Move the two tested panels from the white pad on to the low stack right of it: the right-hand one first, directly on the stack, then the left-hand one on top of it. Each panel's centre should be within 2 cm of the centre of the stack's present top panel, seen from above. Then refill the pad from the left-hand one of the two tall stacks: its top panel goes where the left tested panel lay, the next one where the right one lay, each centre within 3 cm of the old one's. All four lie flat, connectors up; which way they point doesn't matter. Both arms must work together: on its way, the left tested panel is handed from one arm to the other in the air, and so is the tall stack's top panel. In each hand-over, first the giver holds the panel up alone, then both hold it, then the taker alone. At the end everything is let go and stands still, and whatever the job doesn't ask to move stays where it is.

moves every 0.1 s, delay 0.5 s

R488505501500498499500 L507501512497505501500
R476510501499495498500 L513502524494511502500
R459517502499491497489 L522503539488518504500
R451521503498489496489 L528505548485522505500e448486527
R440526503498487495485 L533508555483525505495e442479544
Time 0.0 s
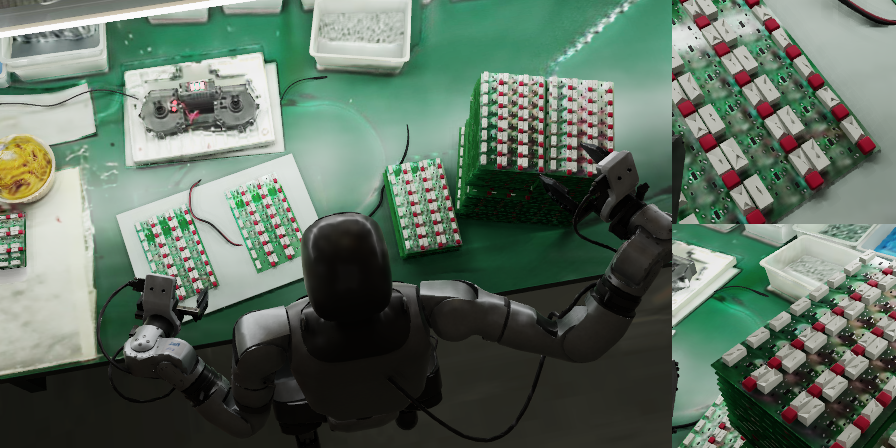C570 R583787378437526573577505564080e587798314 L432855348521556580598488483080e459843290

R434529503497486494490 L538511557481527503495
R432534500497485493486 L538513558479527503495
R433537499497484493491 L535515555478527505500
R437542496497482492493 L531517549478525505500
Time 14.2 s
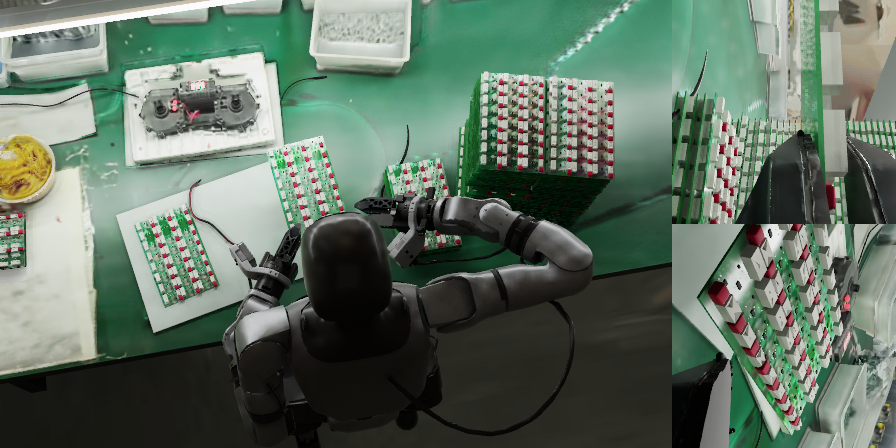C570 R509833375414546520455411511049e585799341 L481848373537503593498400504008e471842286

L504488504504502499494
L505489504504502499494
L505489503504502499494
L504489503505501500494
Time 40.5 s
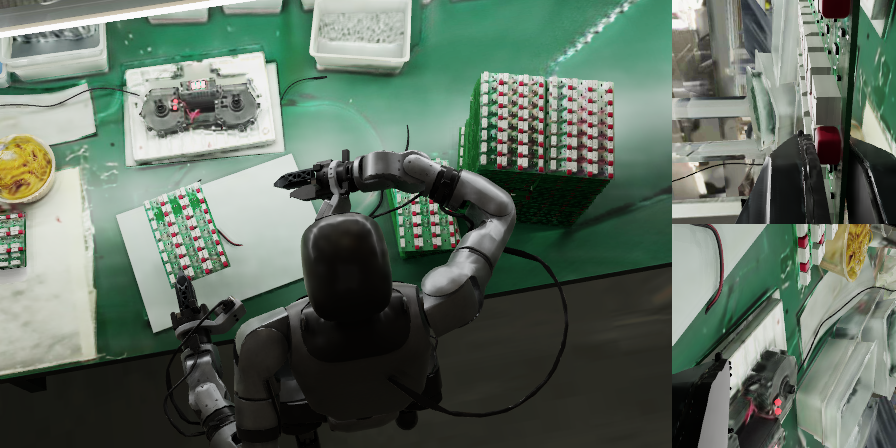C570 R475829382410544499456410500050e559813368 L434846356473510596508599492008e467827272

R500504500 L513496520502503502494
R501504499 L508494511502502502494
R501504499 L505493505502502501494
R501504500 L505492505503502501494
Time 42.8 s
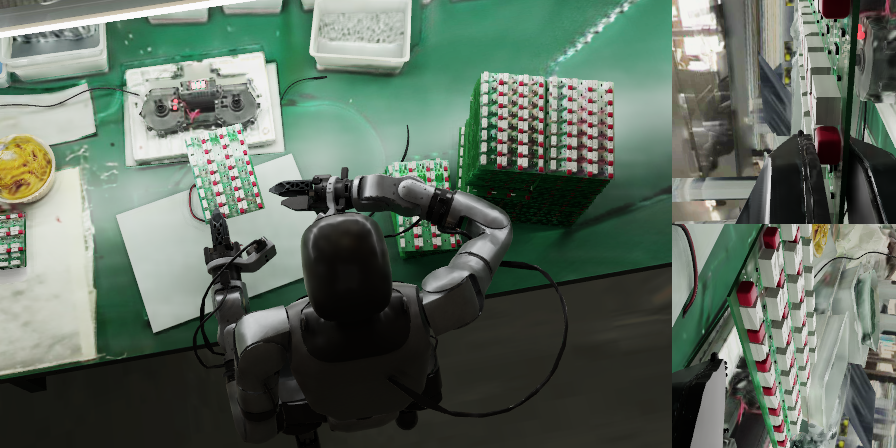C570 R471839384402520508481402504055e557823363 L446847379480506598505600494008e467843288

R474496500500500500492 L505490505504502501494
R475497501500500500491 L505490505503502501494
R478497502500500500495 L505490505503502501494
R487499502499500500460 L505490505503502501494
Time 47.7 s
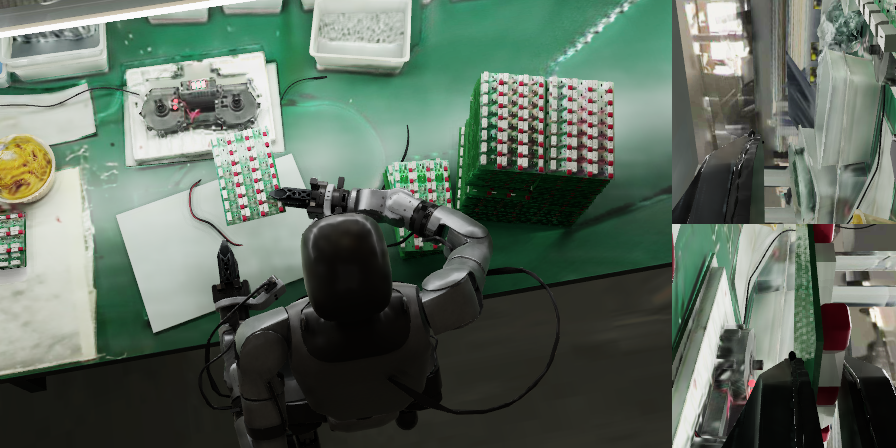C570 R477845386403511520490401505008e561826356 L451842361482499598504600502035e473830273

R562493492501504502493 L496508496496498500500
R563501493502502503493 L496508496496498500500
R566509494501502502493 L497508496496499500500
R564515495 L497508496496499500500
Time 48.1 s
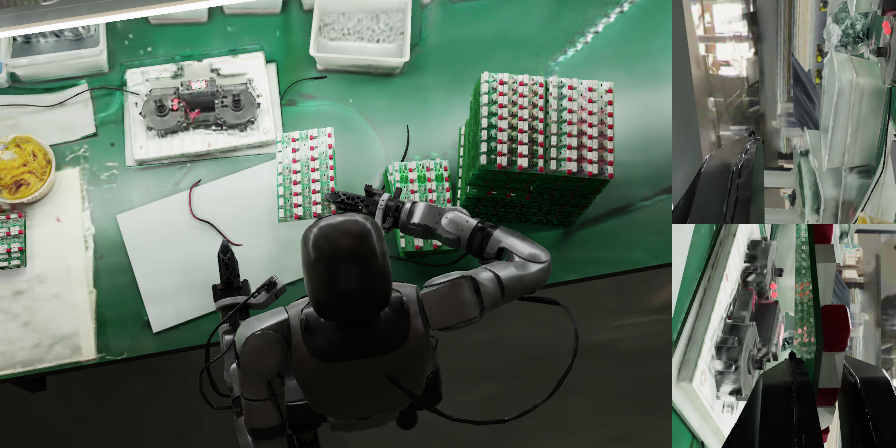C570 R500841384408519533483402508008e578818345 L451841361483498598504600503035e473830273

R562519495500502500493 L497509496496499500500
R549522495 L496509496495498500500
R539526494498502499493 L496509496495498500500
R523523495 L496509496495498500500
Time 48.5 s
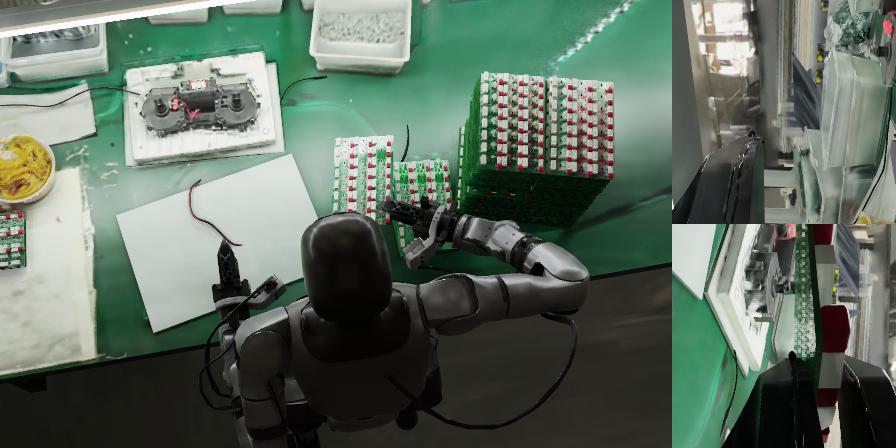C570 R523843380409518538484402508008e586807336 L451841361482498598504600503035e473830273

R514519496 L496509496496499500500
R507511497 L496509496496499500500
R504506498 L496509496496498500500
R503503498 L496509496495498500500
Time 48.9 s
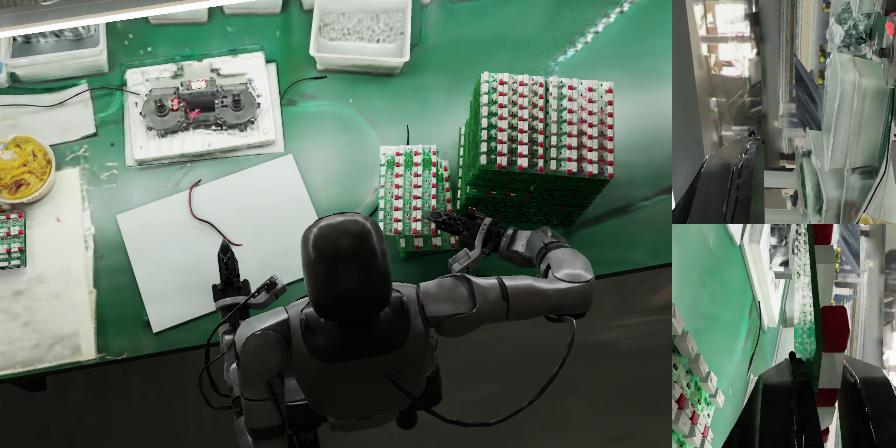C570 R540849378410517540485401507008e586805334 L451841362483498598504600503035e473830273

R502502498 L497509496495498500500
R502501498 L497509496495499500500
R502501498 L497509496495499500500
R502501498 L497509496495499500500
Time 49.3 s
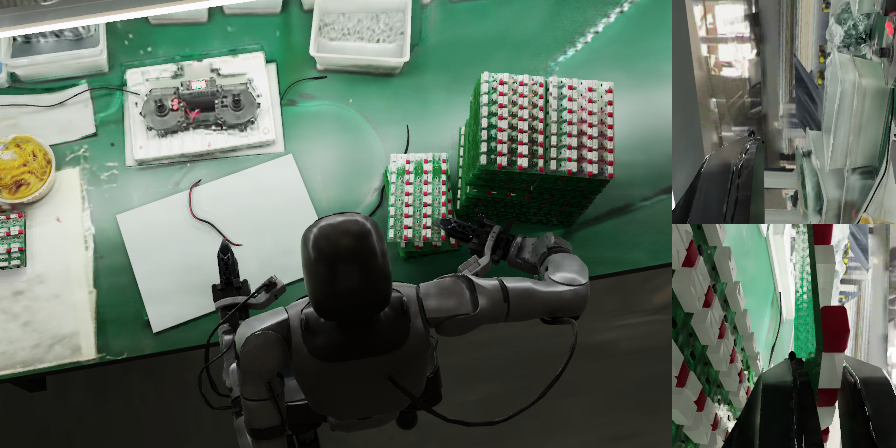C570 R543853378410517540484402507008e586809334 L451841361483498598503600503035e473830273

R502501498 L496509496496498500500
R502501498 L496509496496498500500
R502501498 L496509496496498500500
R502501498 L497510496495498500500
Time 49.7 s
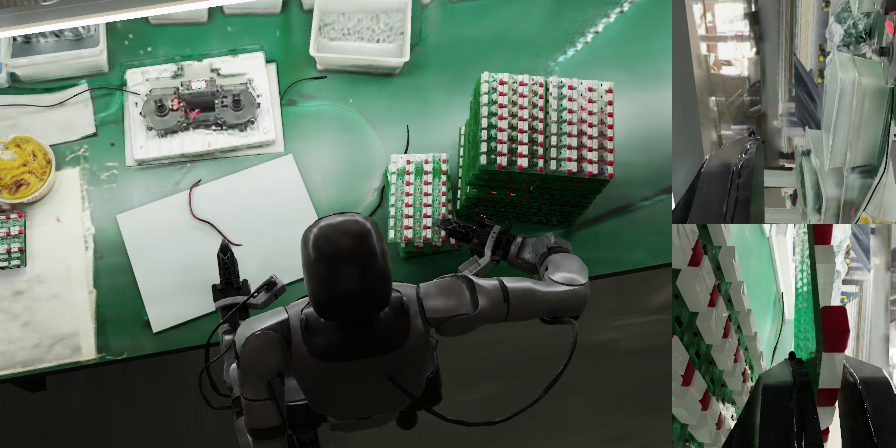C570 R543854378410518540484402507008e586809334 L451841362483498598504600503035e473830273

R502501498 L497510496495498500500
R502501499 L497508497496499500500
L498507497496499500500
L498507497496499500500
L497507497496499500500
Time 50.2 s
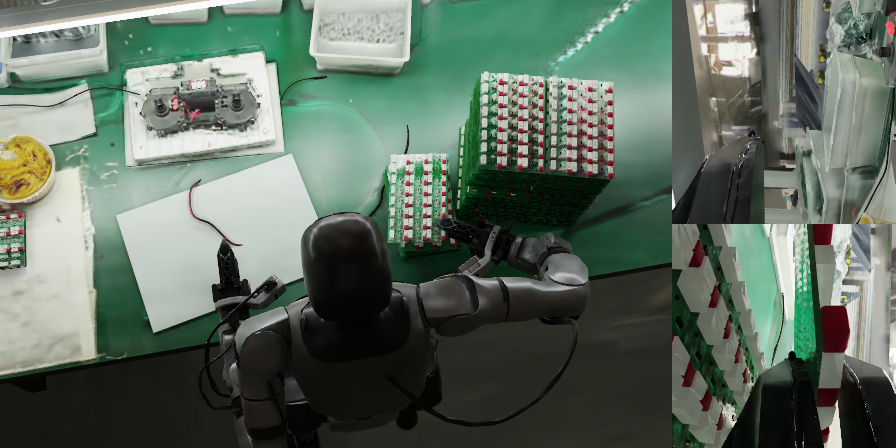C570 R543854377410518540484402508008e586809334 L451841361482498598504600503035e473830273

L497506497497499500500
L498506497
L497506497497499500500
L497506497497499500500
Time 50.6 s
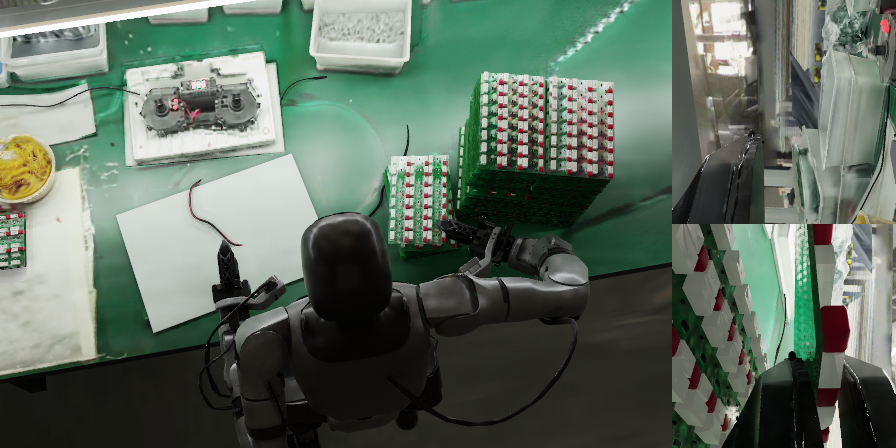C570 R543854377410518540484402508008e586809334 L451842361482499598504600502035e473830272

L498506497497499500500
L497506497497499500500
L497506497497499500500
R501503500 L498506497497499500500
R501506500 L497506497497499500500
R501508500500499499493 L497506497497499500500
R500509499 L498506497497499500500
R500507499499499498514 L497506497497499500500
R500506498499500498505 L497506497497499500500
R500504499499500498514 L498506497497499500500
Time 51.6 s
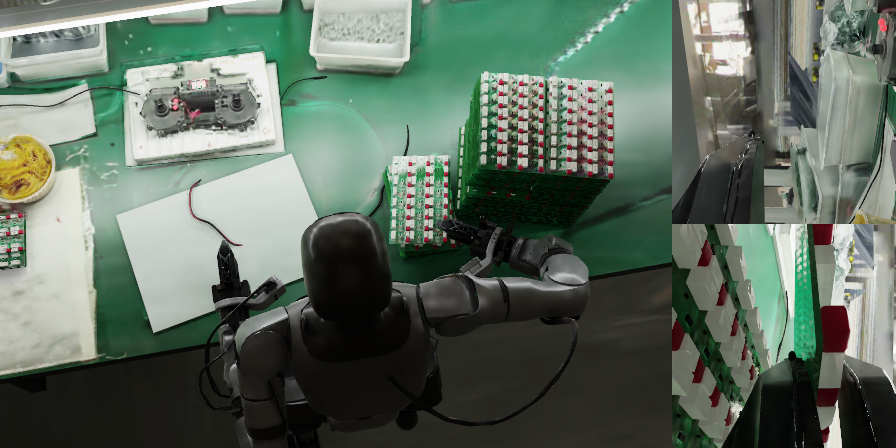C570 R544855377410518541484402509008e586810334 L451842361482499598504600501035e473829272

R500504499500500498508 L497506497497499500500
R512502494500499499506 L497506497497499500500
R525501489 L498506497497499500500
R533501485 L497506497497499500500
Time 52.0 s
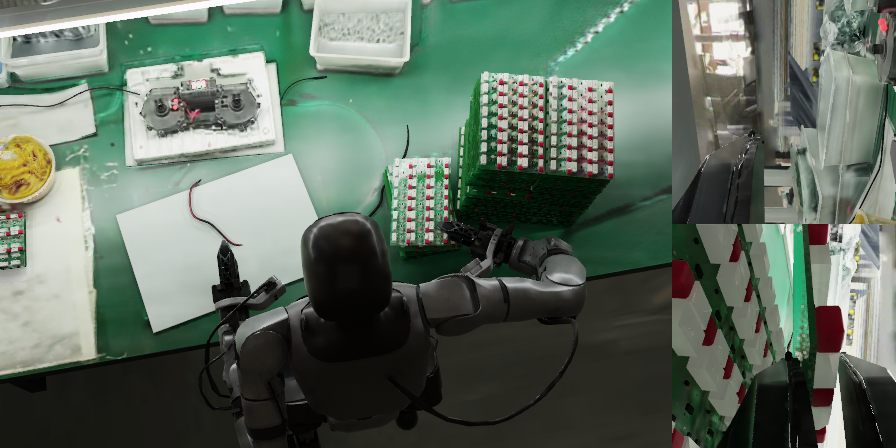C570 R544857377410519540483402510016e585811334 L451842361482499598504600501035e473829272

R534501484 L497506497497499500500
R524494489496500492500 L497506497497499500500
R514487492493500485500 L497506497497499500500
R499471500491501483500 L497506497497499500500
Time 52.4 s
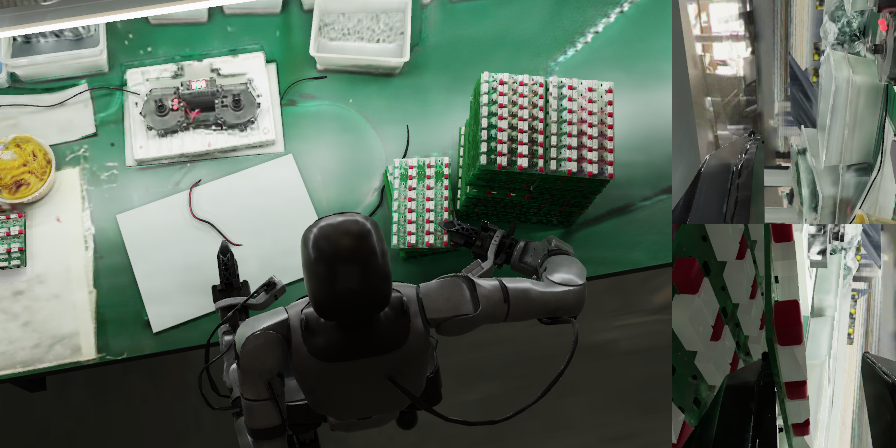C570 R549857375410519540483402509023e586810334 L451842361482499598503600501035e473829272

R487461507491503484500 L498505498
R475453515492506491500 L499504499
R466450519492509498500 L500502499
R462448522493512503500
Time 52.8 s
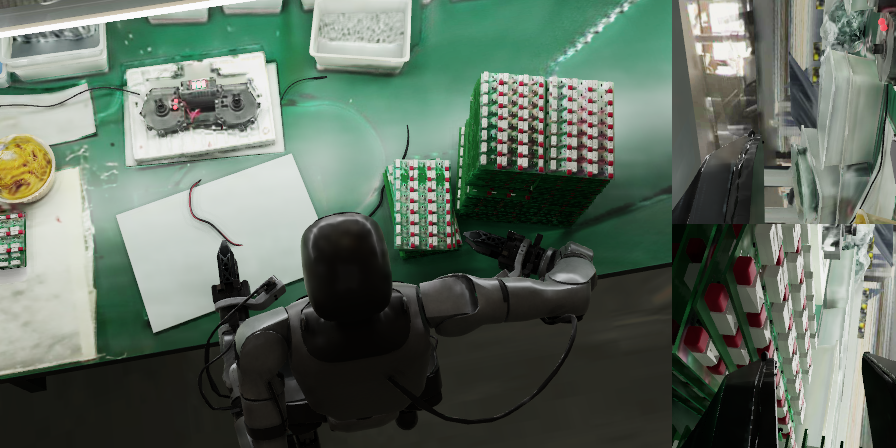C570 R558853371414533538471406516023e585798335 L451842361482500598503600501035e473829272

R464448520492514504500
R467449517489514505495
R472458512484514504495
R485467515480517505495
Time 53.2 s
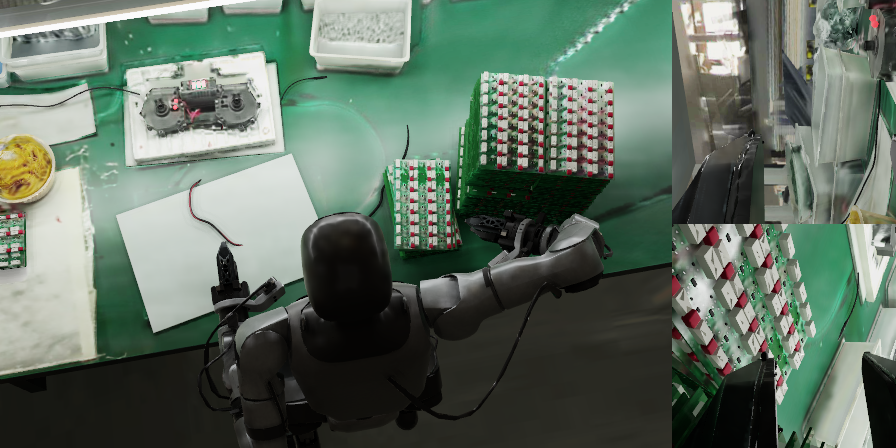C570 R550835377421548538459412525023e580777336 L451843361482501598503600499035e473829272

R496470521480521506500
R519478529478527506494
R533481533477530507495
R546486537476534508494
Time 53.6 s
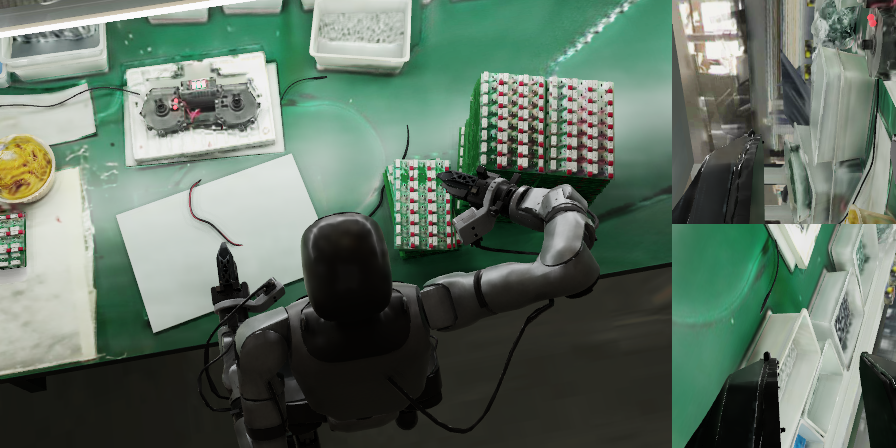C570 R539816386424545547466411532019e577770331 L451843361482501598503600499035e473829272

R549483539478534509500
R550482540479534509500
R551481540479535509500
R549480537480534508500
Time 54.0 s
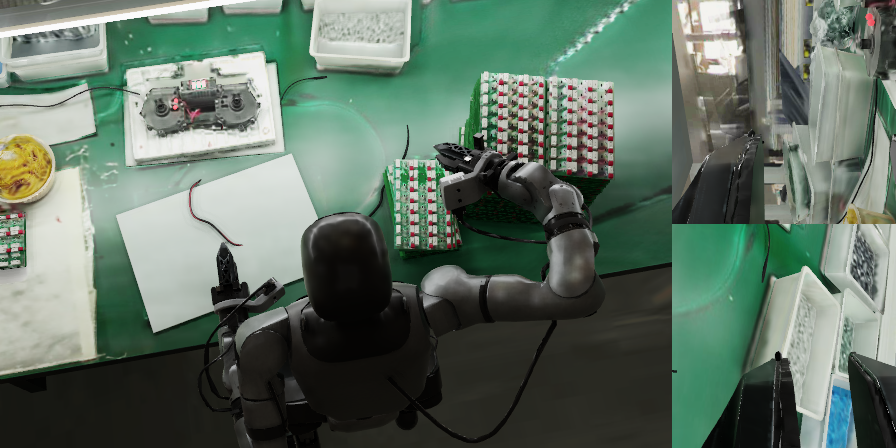C570 R545807396438554557490423563012e580773327 L451843360482502598504600499035e473829272

R548479535482533508500
R542480527487527505490
R538480520491524503490
R527488509495515500500
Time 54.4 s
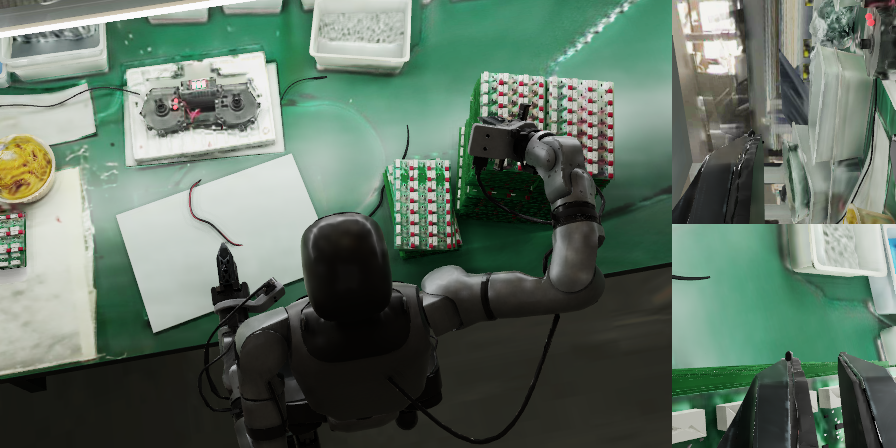C570 R562804408456566561527445579010e580777334 L451843360482502598504600499035e473829272

R516497503497508499500
R507502499498503499500
hold
hold
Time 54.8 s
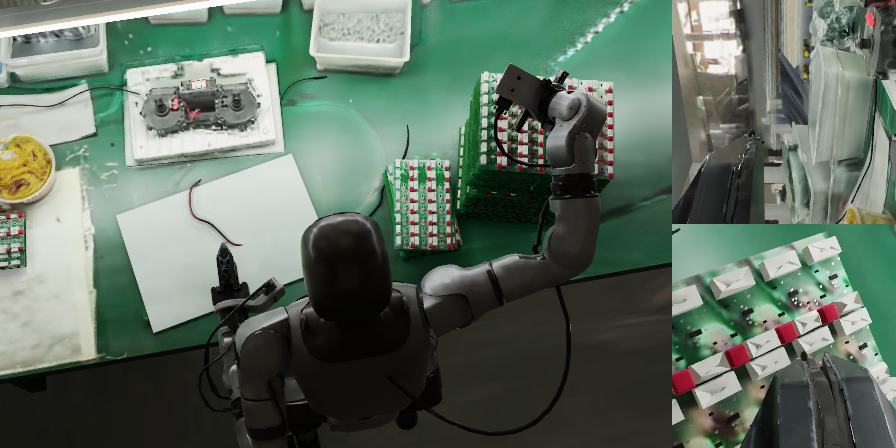C570 R572799417467572561550459576000e581784345 L451843360482502598504600499035e473829272

hold
hold
hold
R500498501
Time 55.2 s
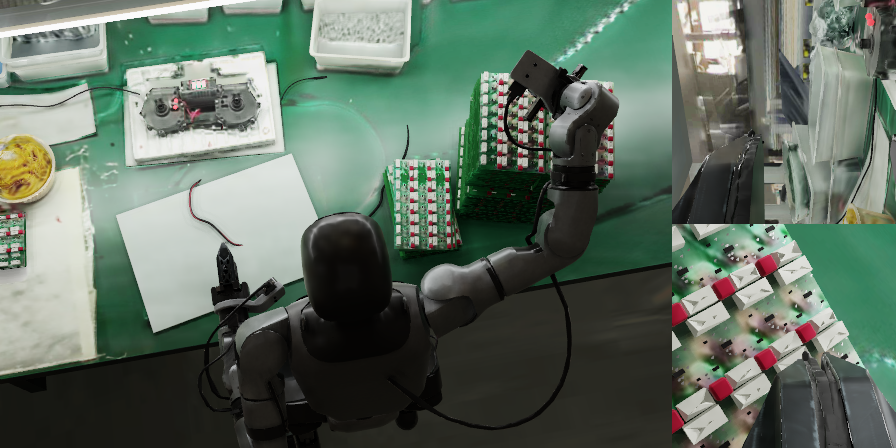C570 R576798417471574561555461574000e580785348 L451843360482502598504600499035e473829272

R499497501
R499498501
R499498500
hold
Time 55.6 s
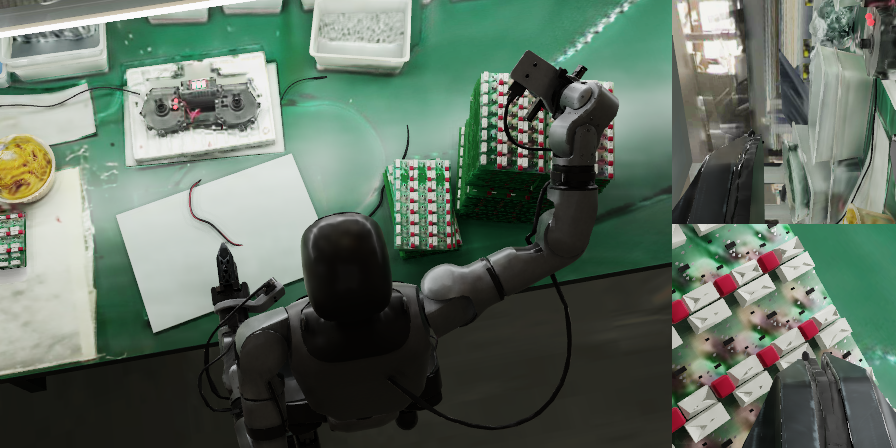C570 R576799417472575560555462574000e580785349 L451843360482502598504600499035e473829272

hold
R496504513500508508500
R493508525500516517500
R492513537500525525500
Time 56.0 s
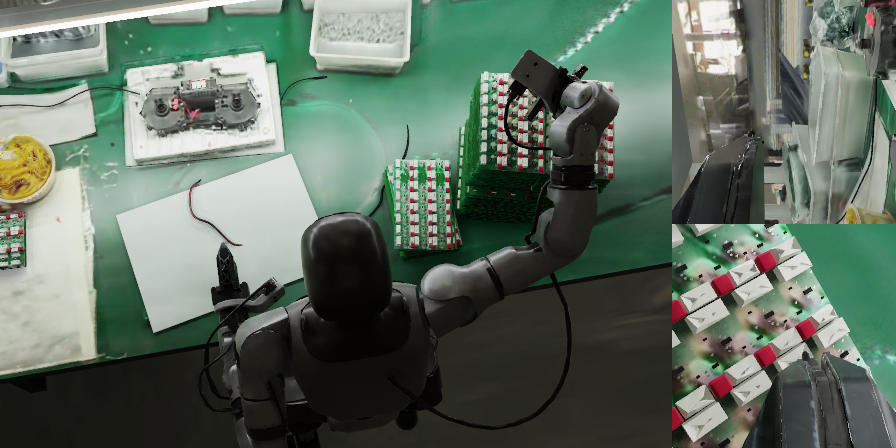C570 R576798417472574560556462574000e579785350 L451843360482502598504600499035e473829272

R494515542499530529500
R496518534496525523500
R500521523494519515500
R504520511493511506500
R503518506494506501500
R503509502496503498500
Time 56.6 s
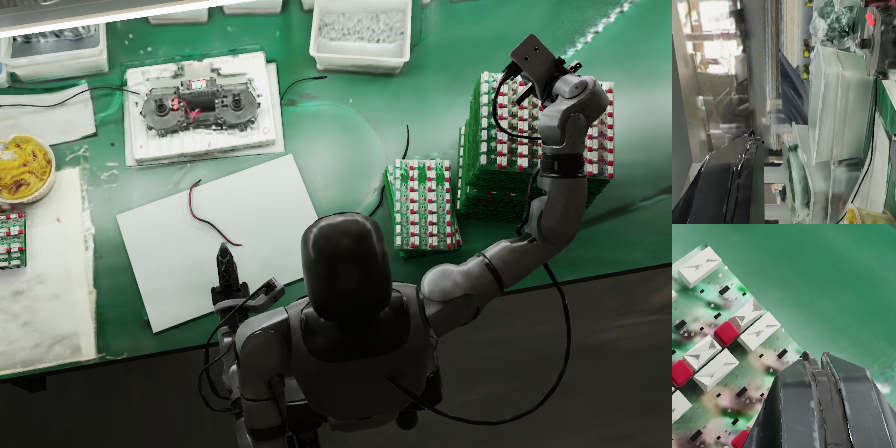C570 R572804430470566569582482554000e575789357 L451843360482502598504600499035e473829272

R500504501
R499503500
R499502500
R499502495
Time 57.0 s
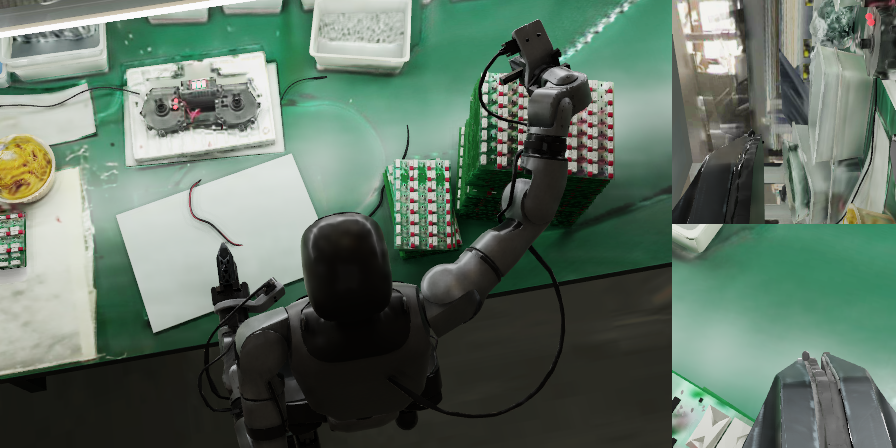C570 R572811434472568568590495543000e570790363 L451843360482502598504600499035e473829272

R499502489
R497502482
R496502478
R494504475
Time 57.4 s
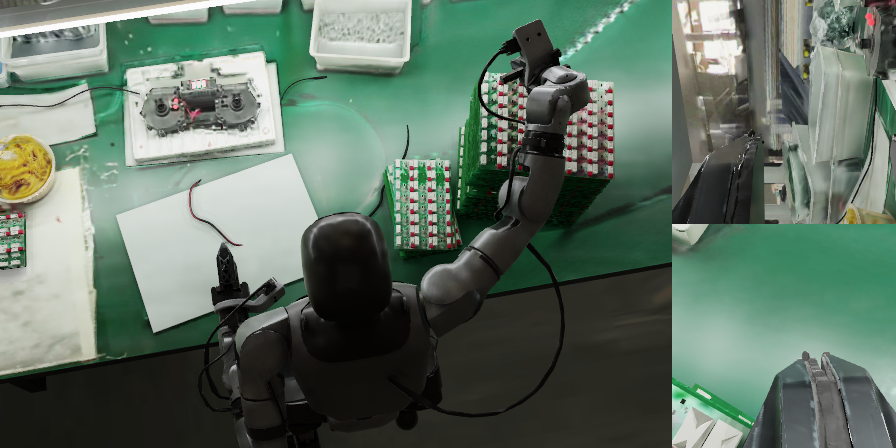C570 R573811434473568568590494542000e571791363 L451843360482502598504600499035e473829272

R493505473
R492506472497499502500
R492507471496499502500
R492508474496498502500
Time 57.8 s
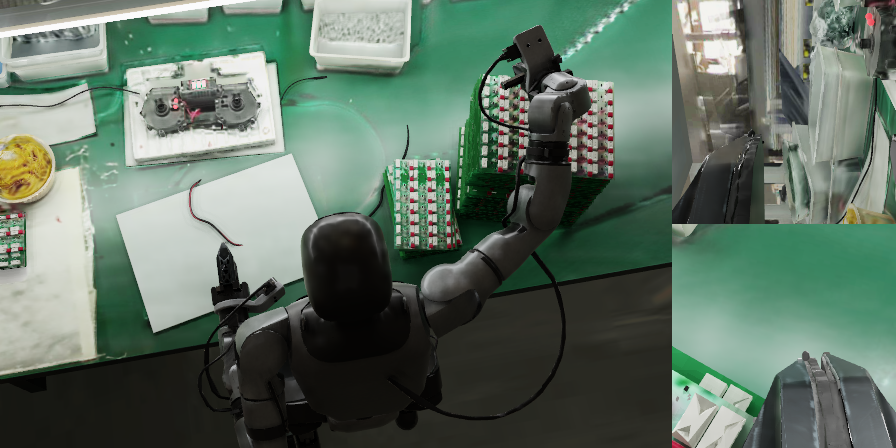C570 R574811430475568569590490542000e574792359 L451843360482502598504600499035e473829272

R492509477495499502500
R493500485500496501500
R495491491505494499500
R499481492513489493514
